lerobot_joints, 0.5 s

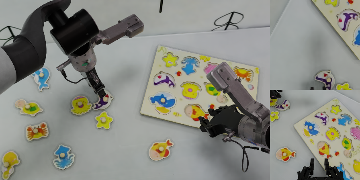R joints 9 53 -27 -121 55 58 -5, 403 -153 104, 48 38 -79, 63 -78 0, 25. L joints -89 19 117 -63 -79 59 -21, 510 129 54, 4 -6 -100, -79 -61 0, 21. Camera 115 21 847, 44 0 -90, 0 -100 0
{"right_j1.pos": 8.8, "right_j2.pos": 53.3, "right_j3.pos": -26.8, "right_j4.pos": -120.8, "right_j5.pos": 54.8, "right_j6.pos": 58.2, "right_j7.pos": -4.8, "right_grip.pos": 35, "left_j1.pos": -89.1, "left_j2.pos": 19.2, "left_j3.pos": 117.5, "left_j4.pos": -62.9, "left_j5.pos": -79.2, "left_j6.pos": 58.5, "left_j7.pos": -21.1, "left_grip.pos": 30}

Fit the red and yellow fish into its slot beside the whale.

{"right_j1.pos": 23.0, "right_j2.pos": 54.4, "right_j3.pos": -42.1, "right_j4.pos": -117.9, "right_j5.pos": 52.8, "right_j6.pos": 60.6, "right_j7.pos": 1.7, "right_grip.pos": 33, "left_j1.pos": -93.3, "left_j2.pos": 19.8, "left_j3.pos": 130.8, "left_j4.pos": -56.4, "left_j5.pos": -67.1, "left_j6.pos": 44.9, "left_j7.pos": -41.8, "left_grip.pos": 29}
